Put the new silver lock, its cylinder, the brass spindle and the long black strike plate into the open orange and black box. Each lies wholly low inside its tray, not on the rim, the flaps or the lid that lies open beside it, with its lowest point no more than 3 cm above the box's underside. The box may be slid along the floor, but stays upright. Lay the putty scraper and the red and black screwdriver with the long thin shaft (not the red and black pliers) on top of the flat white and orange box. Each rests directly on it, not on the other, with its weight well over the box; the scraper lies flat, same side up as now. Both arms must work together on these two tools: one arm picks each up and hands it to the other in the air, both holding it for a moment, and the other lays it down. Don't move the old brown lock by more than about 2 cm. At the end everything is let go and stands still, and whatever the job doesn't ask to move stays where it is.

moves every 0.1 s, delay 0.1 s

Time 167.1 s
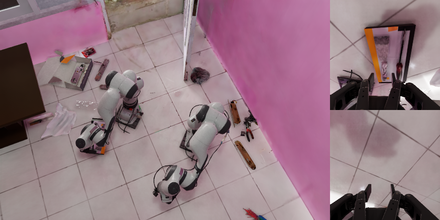C564 R492995350473594522437500422050e576890426 L373999449507590544401500515046e436889487

L501495500503500500500
L501495500503500500500
L500496499
L498496498
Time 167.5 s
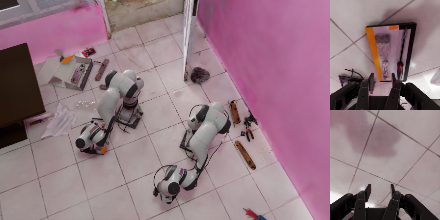C564 R492995350473594522437500422050e576890426 L374999449508589545401501516046e435889487

L497498499
L497500500
L498501500
L498501501
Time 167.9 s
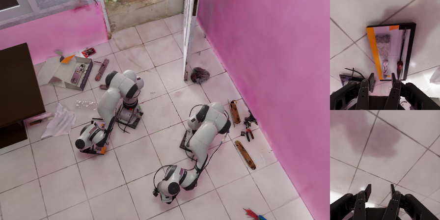C564 R492995350473594522437500422050e576890426 L374999449508589546401500516046e436889487

hold
hold
hold
hold
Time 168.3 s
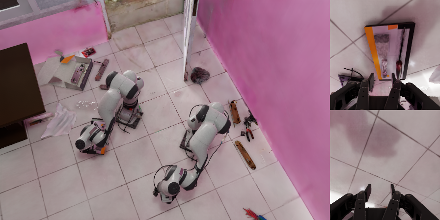C564 R492995350473594522437500422050e576890426 L373999449507588547401499516046e436890486

hold
hold
hold
hold
